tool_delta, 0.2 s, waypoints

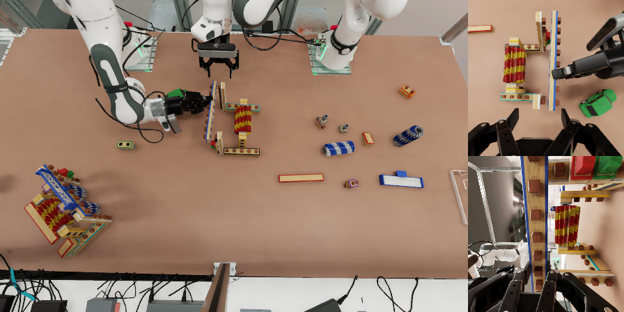R -93 759 490, 98 0 18, 0 100 1, 31. L -53 710 569, -1 96 -26, -100 0 5, 80. Camera 935, 0 95 32, 100 0 0

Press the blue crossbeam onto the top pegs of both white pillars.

R500500500500500500469 L503506507501500499501
